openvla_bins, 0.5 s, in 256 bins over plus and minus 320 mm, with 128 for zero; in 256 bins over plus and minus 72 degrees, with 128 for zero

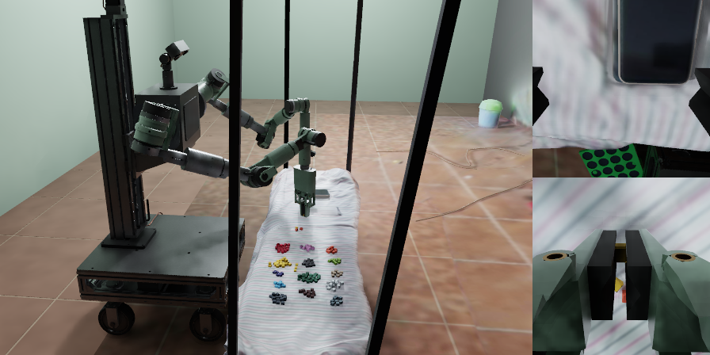R 159 143 1951, 4 93 37, 72 23 -65, 5. L 179 -22 2276, 1 94 34, -2 34 -94, 75. Camera 859, 0 -94 -34

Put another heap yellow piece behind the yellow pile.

118 145 73 127 94 118 0 128 128 128 128 128 128 255
